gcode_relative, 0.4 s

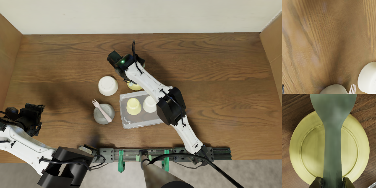R 403 44 105, 28 -17 -94, -50 -87 1, 16. L 175 448 214, 51 2 -86, 83 -29 48, 79. Camera 33 15 910, 32 0 -95, -1 -100 0

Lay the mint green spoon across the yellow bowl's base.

T1 G91 G1 X0.4 Y0.2 Z0.4 A0.0 B0.0 C0.0 S0.0
T2 G91 G1 X0.0 Y0.0 Z0.0 A0.0 B0.0 C0.0 S79.6
